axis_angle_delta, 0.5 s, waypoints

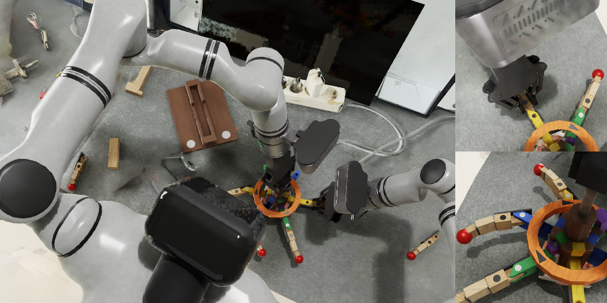R 327 -115 62, -15 46 -87, 94 35 2, 15. L 298 -21 170, -5 -25 -97, -98 22 0, 24. Camera 2 -65 1013, 32 19 -93, 51 -86 0

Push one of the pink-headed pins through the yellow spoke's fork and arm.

right position: 0.0 0.1 0.0; rotation: 0.62 -0.53 0.57 0.3; gripper: 3.0
left position: 0.0 0.0 0.0; gripper: 0.0
